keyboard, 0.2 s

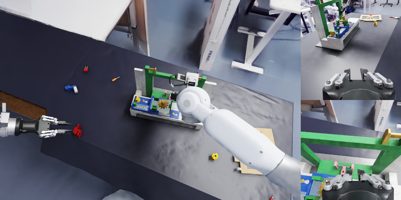R 130 749 394, 2 85 53, 100 2 -8, 13. L -340 765 246, 84 52 14, 15 3 -99, 25. Camera 898, 0 90 44, 100 0 0

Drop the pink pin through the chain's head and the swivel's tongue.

R> d14 r8 s10 i2 q14 j1 x1 L> a47 f20 s6 q5 l1
